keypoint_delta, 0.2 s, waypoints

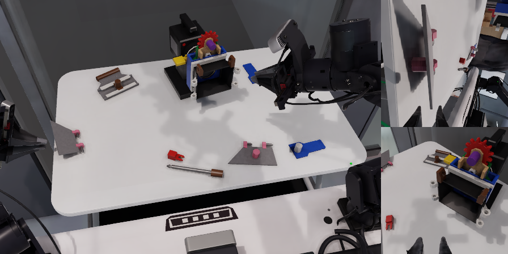R 138 496 556, -76 45 46, 52 0 86, 12. L -337 653 510, 90 41 18, 38 -91 17, 16. Camera 698, 0 76 65, 100 0 0

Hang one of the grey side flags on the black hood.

R500500501502501501497501494 L523483505497506501500497503
